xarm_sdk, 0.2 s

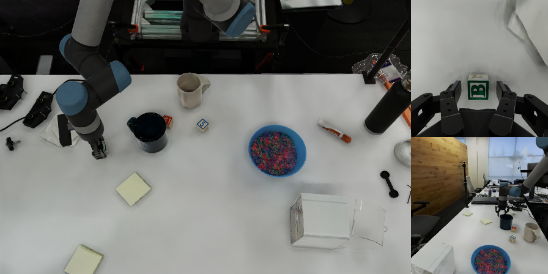R 473 -313 31, 0 0 -100, -97 -26 0, 52. Camera 964 19 1060, -45 0 -89, 0 100 0
arm.set_servo_cartesian([473.2, -312.5, 31.5, -179.8, -0.3, -75.2])
arm.set_gripper_position(519)

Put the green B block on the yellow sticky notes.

arm.set_servo_cartesian([473.3, -311.2, 26.7, -179.9, -0.2, -75.1])
arm.set_gripper_position(520)
